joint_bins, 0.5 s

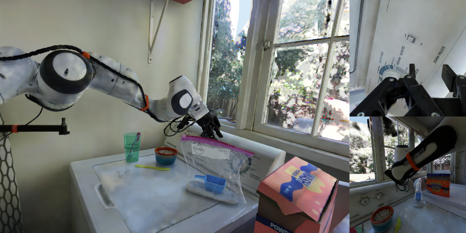R joints 26 58 -32 -58 6 148 88, 917 88 176, 62 -22 -75, 77 33 54, 40. Camera 260 -487 414, 56 81 -17, 83 -56 8

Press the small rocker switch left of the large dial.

128 129 128 129 129 129 128 255
